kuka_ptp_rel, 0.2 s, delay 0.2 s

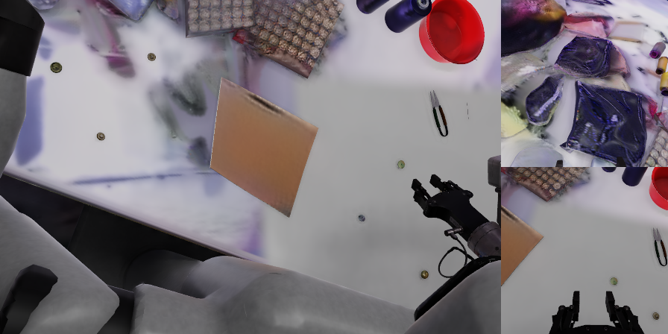R joints -45 40 27 -133 20 48 30, 310 -300 156, 57 27 -77, 50 -86 7, 33. L joints -12 31 -3 -94 -14 53 -27, 562 322 186, 75 -23 -62, -29 -96 0, 71. Camera 77 242 867, 20 -28 -94, 27 -90 33

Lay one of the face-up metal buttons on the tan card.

R: PTP_REL {A1 -1.80, A2 2.09, A3 -1.97, A4 0.44, A5 -1.16, A6 -0.84, A7 -0.42}
R: GRIP(32.3)
